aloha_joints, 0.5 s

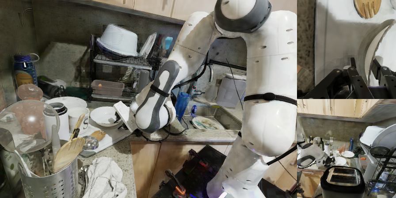R joints 1 21 14 -152 11 208 78, 534 117 34, 56 14 -82, 80 16 57, 32. Camera 27 531 487, 58 -71 -40, -71 -68 17
[0.012, 0.359, 0.245, -2.654, 0.191, 3.623, 1.370, 0.37]

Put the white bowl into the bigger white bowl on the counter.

[0.032, 0.369, 0.227, -2.632, 0.235, 3.616, 1.330, 0.37]
